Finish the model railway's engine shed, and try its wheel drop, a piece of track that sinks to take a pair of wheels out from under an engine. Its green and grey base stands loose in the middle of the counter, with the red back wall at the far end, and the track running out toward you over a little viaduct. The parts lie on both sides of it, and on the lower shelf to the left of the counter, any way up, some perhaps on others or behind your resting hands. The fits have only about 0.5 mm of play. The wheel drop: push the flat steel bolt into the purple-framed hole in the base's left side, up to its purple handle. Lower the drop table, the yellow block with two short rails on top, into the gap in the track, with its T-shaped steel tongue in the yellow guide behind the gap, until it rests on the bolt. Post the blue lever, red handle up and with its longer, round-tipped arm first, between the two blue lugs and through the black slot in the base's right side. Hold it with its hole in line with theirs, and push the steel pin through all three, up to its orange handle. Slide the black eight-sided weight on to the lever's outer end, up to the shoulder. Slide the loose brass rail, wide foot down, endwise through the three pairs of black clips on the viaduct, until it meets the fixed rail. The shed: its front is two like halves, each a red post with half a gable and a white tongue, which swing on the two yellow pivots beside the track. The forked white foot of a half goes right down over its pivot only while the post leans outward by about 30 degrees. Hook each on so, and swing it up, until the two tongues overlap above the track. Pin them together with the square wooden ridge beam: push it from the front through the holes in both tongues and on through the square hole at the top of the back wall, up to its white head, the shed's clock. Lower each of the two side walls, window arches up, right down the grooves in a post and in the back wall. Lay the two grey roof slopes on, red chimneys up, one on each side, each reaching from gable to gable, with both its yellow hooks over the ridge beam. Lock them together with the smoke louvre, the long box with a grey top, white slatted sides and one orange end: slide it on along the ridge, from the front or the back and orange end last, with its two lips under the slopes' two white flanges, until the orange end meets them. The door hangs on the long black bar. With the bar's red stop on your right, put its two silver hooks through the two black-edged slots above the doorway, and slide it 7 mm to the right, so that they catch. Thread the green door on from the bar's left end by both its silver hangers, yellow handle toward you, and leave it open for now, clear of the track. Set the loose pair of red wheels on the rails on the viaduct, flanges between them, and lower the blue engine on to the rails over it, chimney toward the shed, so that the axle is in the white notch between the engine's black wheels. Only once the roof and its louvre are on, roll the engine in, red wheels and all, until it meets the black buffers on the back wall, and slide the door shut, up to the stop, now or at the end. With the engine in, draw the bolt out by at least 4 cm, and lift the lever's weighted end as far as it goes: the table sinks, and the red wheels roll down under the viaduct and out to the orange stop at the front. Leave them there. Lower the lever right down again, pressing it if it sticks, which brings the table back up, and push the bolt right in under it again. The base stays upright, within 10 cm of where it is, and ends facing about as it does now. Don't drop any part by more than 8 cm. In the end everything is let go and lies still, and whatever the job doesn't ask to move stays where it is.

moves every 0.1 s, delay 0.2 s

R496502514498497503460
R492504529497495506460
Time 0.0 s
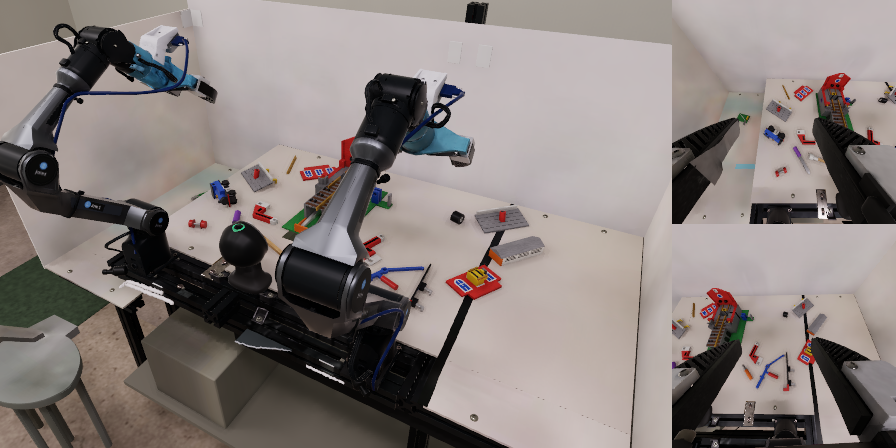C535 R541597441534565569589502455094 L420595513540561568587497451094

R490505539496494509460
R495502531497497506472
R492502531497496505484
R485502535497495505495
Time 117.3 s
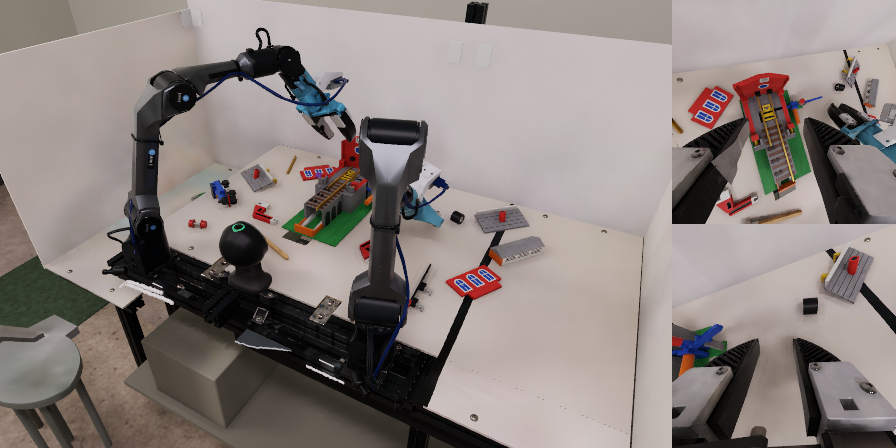C535 R556664495544564563573516433044 L503628529553583518565475428069

R519499491501507489500
R515501497500504492500
R513503500500503493500
R512503501500502494500
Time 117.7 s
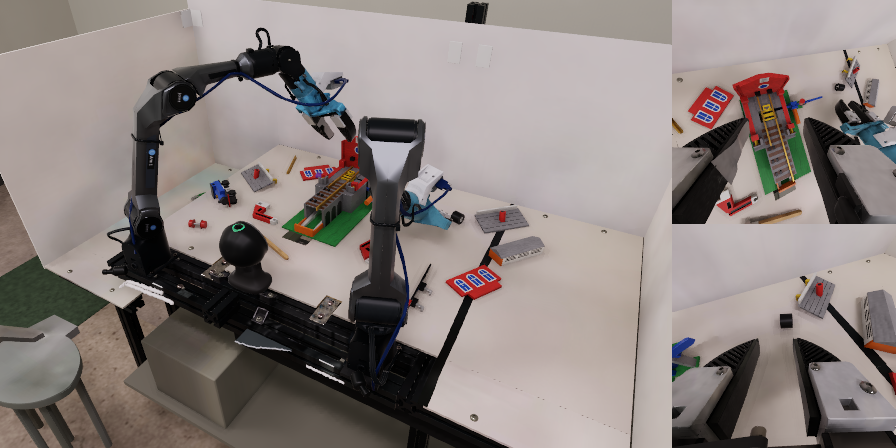C535 R563663491558556559568506427044 L503628529553583518565475428069

R512501502501502495500
R512499502501502495500
R512499502501502495500
R511499502501502495500
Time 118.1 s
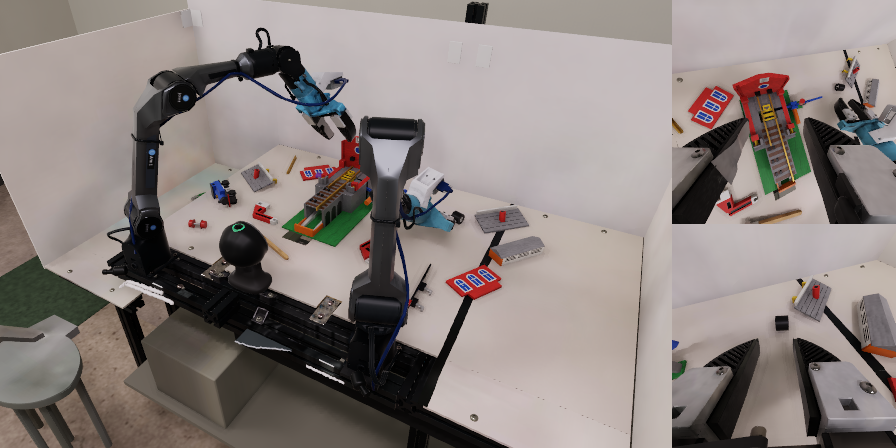C535 R566665492562553558567502426044 L503628529553583518565475428069

R508499501501502496500
R506498501501501497500
R504498500
R504498500
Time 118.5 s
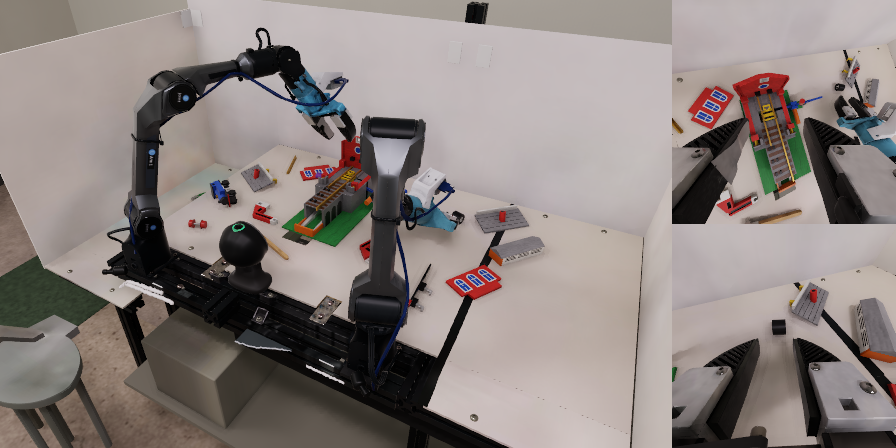C535 R568665492564551557566501425044 L503628529553583518565475428069

R504499500
R504499500
R503499500
hold
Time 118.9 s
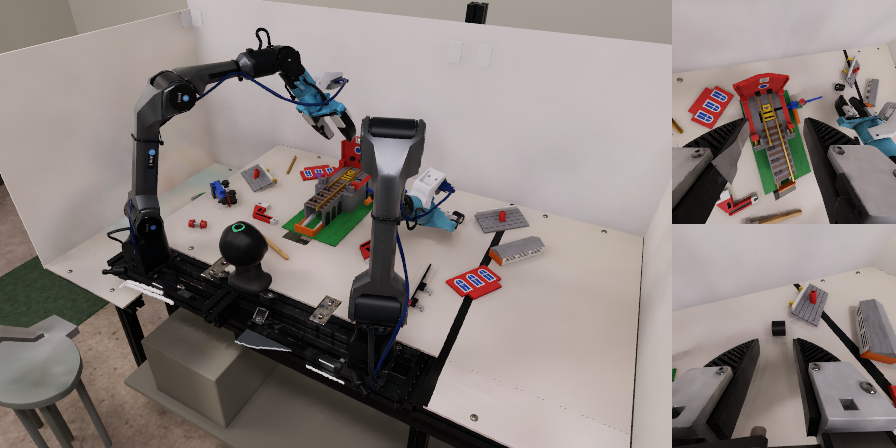C535 R569665492565550557566500425044 L503628529553583518565475428069

hold
hold
hold
R505504505
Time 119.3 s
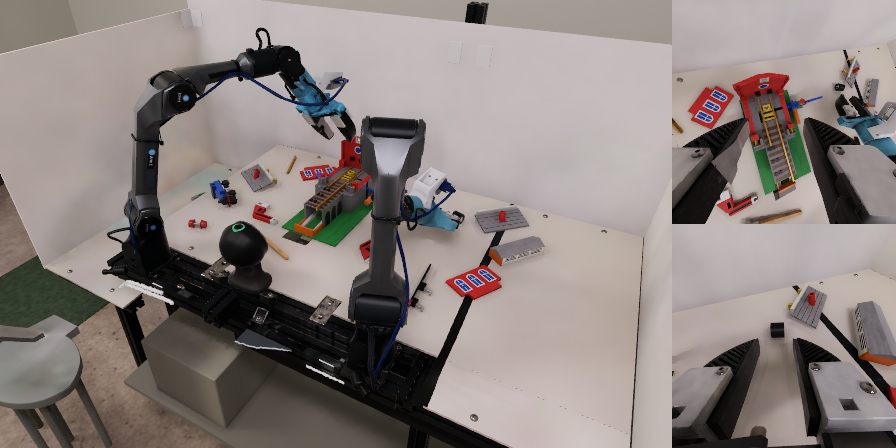C535 R569664492565549557566500425044 L503628529553583518565475428069

R509508509
R511509511
R510508510
R507506508
R505505506
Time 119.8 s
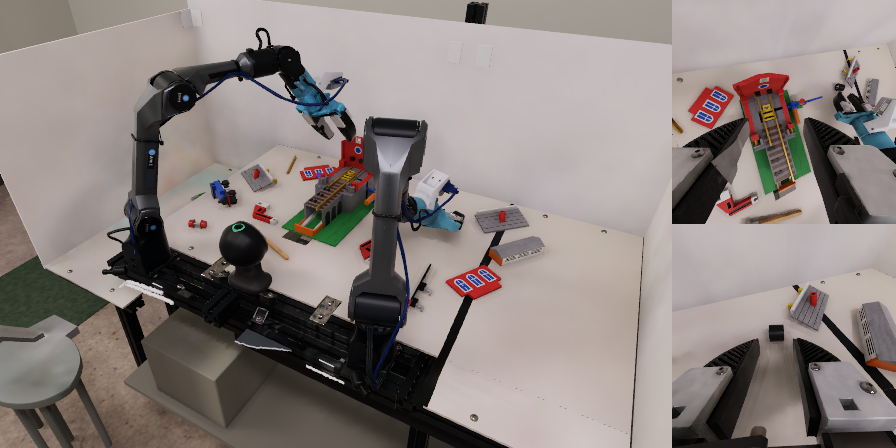C535 R572667495566549557566500425044 L503628529553583518565475428069

R504505506
R504506506
R504506506
R503506505
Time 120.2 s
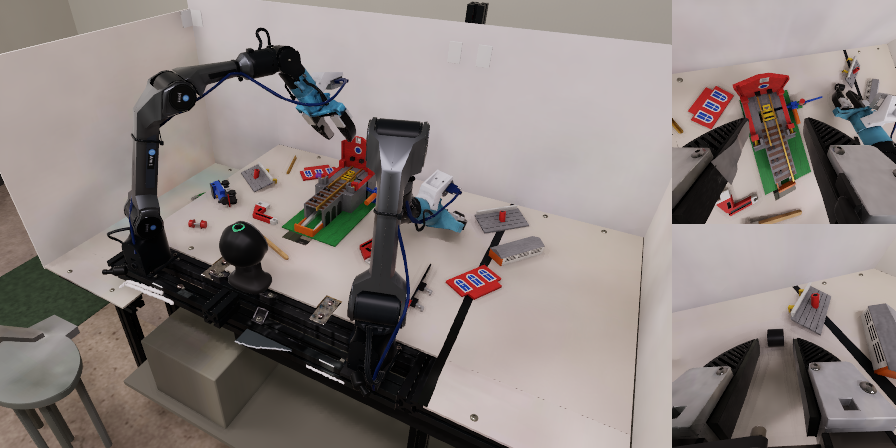C535 R575668497566549557565499424044 L503628529553583518565475428069

R501504503
R499503502
R498503501
R498502501
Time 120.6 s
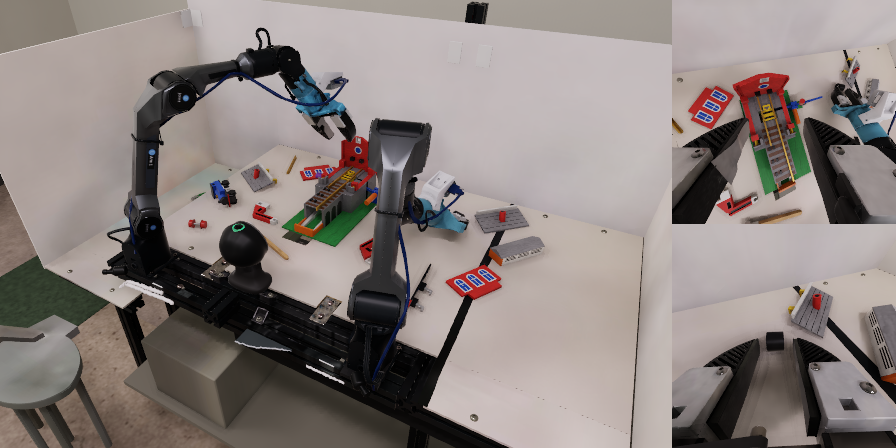C535 R576669498566548557565499424044 L503628529553583518565475428069

R498502501
R498502501
R498502500
hold
hold
